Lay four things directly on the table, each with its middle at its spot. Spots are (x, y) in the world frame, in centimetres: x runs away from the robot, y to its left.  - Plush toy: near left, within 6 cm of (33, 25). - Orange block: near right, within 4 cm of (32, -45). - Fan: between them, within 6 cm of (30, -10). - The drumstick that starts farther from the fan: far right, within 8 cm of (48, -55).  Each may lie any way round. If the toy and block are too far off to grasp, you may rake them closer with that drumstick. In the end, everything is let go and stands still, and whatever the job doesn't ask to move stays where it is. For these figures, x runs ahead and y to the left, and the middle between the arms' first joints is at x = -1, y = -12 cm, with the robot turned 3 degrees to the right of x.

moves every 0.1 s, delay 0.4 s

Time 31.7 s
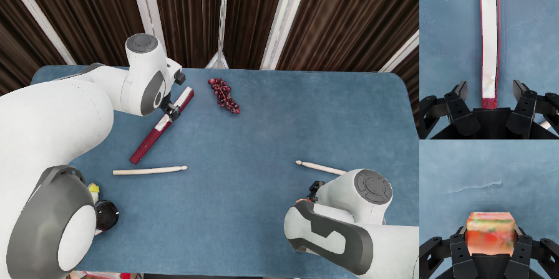C568 R576711276499600500491500400055e562555214 L465705356500600500583500444065e441579258

R501506489500499500531
R501504490500499500531
R501503489499499500524
R501499489499499500515
R500493491499500500506
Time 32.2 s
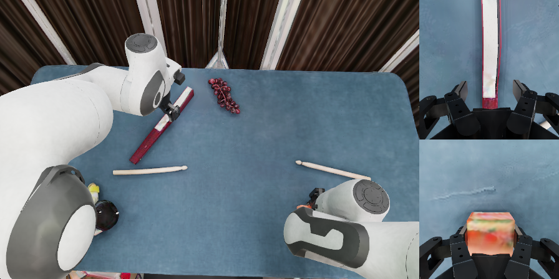C568 R577716274499600500491500400062e564557219 L464705356500600500583500444065e441579258

R500479494
R500465496
R499451496
R498444494
R498444493
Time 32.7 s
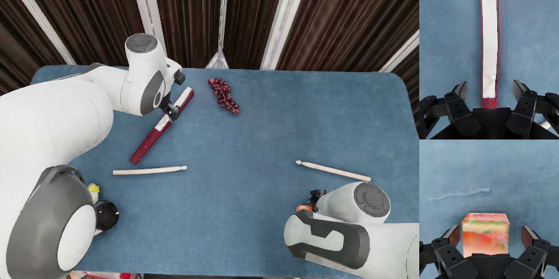C568 R578717272499600500492499400085e563557218 L465705356500600500583500444065e441579258

R497456491
R497463489
R497470488
R497474489
R498477490
